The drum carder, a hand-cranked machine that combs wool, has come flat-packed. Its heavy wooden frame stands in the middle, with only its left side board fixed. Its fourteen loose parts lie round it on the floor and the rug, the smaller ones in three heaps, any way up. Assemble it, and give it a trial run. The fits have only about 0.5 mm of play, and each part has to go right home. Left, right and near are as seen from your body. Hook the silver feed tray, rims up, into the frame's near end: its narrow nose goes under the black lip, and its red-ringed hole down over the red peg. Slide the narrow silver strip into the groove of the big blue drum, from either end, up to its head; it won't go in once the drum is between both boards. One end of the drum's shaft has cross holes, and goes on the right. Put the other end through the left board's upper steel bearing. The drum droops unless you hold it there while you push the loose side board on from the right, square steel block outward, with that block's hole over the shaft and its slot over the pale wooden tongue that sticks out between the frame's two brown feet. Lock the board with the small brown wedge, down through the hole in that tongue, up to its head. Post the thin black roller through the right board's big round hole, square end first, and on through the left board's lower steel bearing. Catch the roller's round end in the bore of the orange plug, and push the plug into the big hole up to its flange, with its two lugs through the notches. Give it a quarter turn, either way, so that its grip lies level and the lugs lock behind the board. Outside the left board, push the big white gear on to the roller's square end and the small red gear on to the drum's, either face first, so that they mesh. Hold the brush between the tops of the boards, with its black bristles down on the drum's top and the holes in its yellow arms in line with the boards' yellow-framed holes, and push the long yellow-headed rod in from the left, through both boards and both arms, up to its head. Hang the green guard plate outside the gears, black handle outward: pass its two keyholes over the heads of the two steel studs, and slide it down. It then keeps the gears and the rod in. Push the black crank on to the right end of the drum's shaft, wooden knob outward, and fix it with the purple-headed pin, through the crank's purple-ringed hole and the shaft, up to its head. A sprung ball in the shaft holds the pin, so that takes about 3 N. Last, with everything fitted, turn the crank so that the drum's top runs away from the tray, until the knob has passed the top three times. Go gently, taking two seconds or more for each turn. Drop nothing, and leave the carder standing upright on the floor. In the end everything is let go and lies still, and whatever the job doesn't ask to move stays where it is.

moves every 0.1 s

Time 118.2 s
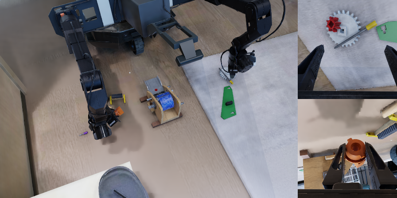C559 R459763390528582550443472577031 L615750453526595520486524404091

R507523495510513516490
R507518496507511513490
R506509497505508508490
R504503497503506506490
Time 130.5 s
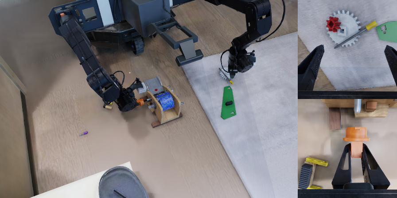C559 R488761406545587519539500408015 L615750453526595520486524404091

R501498501
hold
hold
R505499500
R509498501
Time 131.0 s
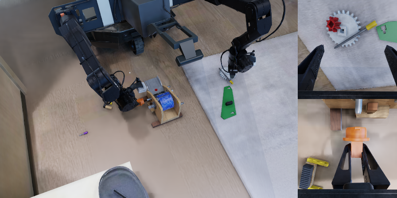C559 R489760407546587520540500408015 L615750453526595520486524404091

R511498502
R509500502
R505501501
R502501501
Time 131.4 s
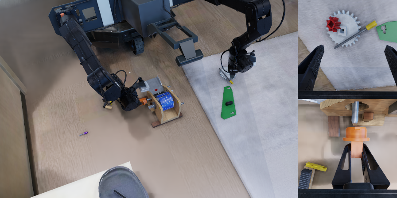C559 R491760407546586520540499408015 L615750453526595520486524404091

hold
hold
R500502502501501501490
R501503504502502502490
R501502504
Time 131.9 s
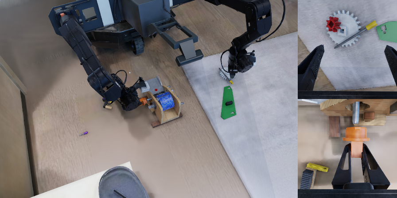C559 R492760408546587520539501408015 L615750453526595520486524404091

R501501502
hold
hold
R502501501
R505502502
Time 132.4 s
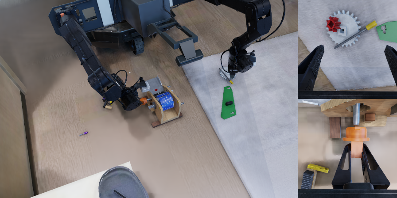C559 R492760408545587520539501408015 L615750453526595520486524404091

R507501503
R507500503
R507497502
R507495500
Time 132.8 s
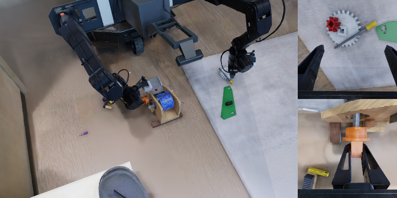C559 R494760409545587521539502408015 L615750453526595520486524404091

R508495500
R508496500
R506497499
R503498499
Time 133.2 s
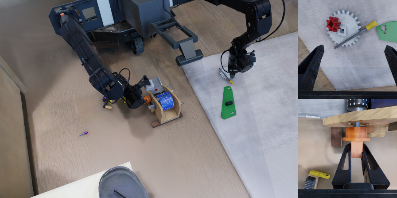C559 R496759410545587521539502408015 L615750453526595520486524404091

R501499498
R501499498
R501499498
R501499498
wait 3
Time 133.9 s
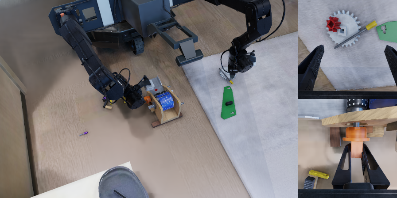C559 R497759409545587521539502408015 L615750453526595520486524404091

hold
hold
R501500500
R502499500
R502499499
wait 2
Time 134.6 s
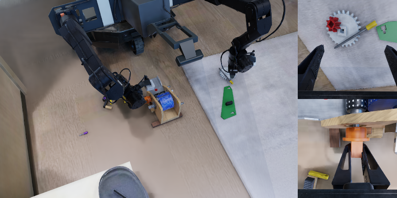C559 R497759409545587521539502408015 L615750453526595520486524404091

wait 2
R499501502500499499490
R499502503
R498502503
R499502503
R498501503
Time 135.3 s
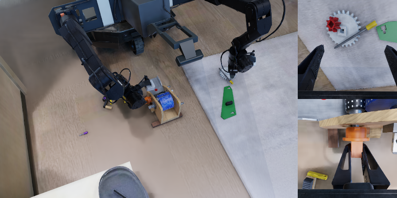C559 R498759409546587520538501408015 L615750453526595520486524404091

R498502503
R498501503
R499501503
R499501503
R499501502
hold
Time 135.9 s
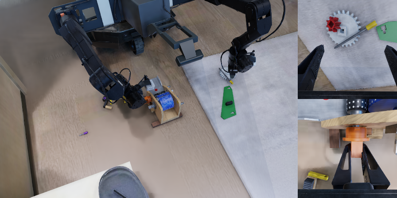C559 R498759409546587520539501408015 L615750453526595520486524404091

hold
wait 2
R501500500499500500490
R502500500
R503500501
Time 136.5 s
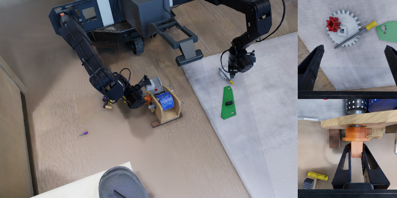C559 R498759409546586520539501408015 L615750453526595520486524404091

R504500501
R505500501
R505500500
R506500500
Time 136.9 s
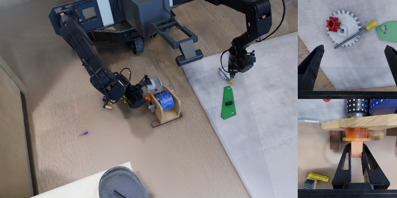C559 R499759410546587520539501408015 L615750453526595520486524404091

R506499501
R506500501
R506500501
R500500500
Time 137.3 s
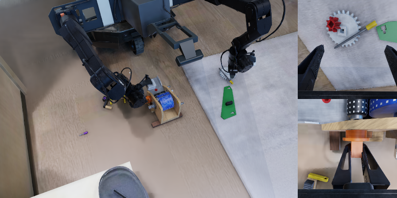C559 R499759410545587520540500408015 L615750453526595520486524404091

hold
hold
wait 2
R500500500
R500500501
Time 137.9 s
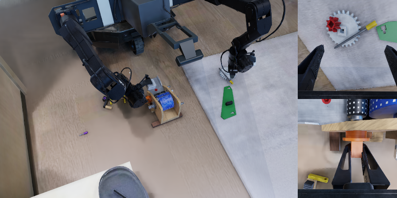C559 R499759410546587520539500408015 L615750453526595520486524404091

R502499501
R503497500
R503498500
R504499502
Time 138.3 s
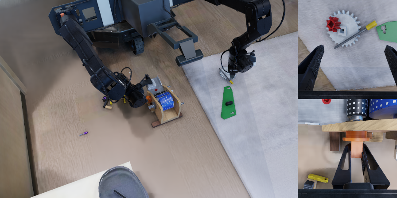C559 R499759410546587520539500408015 L615750453526595520486524404091

R504500502
R503500502
R502499501
hold
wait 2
